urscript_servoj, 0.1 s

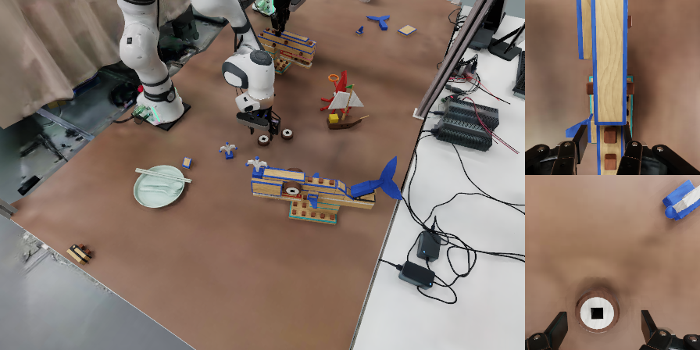R joints 33 14 -23 -147 13 158 82, 444 -468 34, -1 -1 -100, -99 -10 1, 80. L joints -28 13 -36 -119 9 130 -65, 275 20 187, -1 -1 -100, -5 -100 1, 41. Camera 838 -1160 901, -28 50 -82, 88 48 -1
servoj([0.5692, 0.2455, -0.4042, -2.5586, 0.2317, 2.7661, 1.4316]) # right
rq_move(24) # right
servoj([-0.4848, 0.2328, -0.6223, -2.0809, 0.1543, 2.2630, -1.1325]) # left
rq_move(136) # left

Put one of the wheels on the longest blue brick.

servoj([0.5288, 0.3110, -0.3566, -2.5287, 0.2991, 2.8067, 1.3759]) # right
rq_move(23) # right
servoj([-0.5093, 0.2848, -0.6051, -2.0617, 0.2140, 2.2773, -1.1761]) # left
rq_move(135) # left
